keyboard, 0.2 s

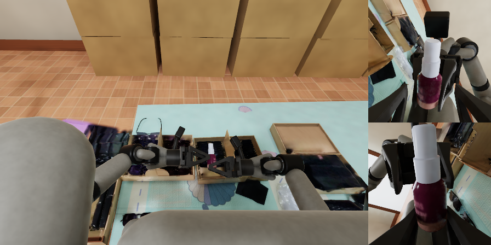R 102 567 326, -100 9 4, 10 90 42, 30. L 79 548 352, 100 8 4, 8 -90 -43, 53. Base. Camera 771, 1 72 69, 100 -1 0

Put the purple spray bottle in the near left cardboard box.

R> x7 L> d16 w1
